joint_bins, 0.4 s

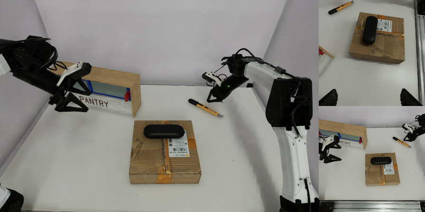R joints 7 137 123 -55 -23 -39, 536 -262 93, 28 43 -86, -79 61 5, 53. L joints -13 86 87 -70 45 57, 278 214 276, 10 -74 -66, -98 -18 5, 82. Camera -183 -18 678, 74 0 -67, 2 -100 2

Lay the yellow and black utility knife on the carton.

130 138 119 147 130 129 146 165 83 85 121 156 150 223
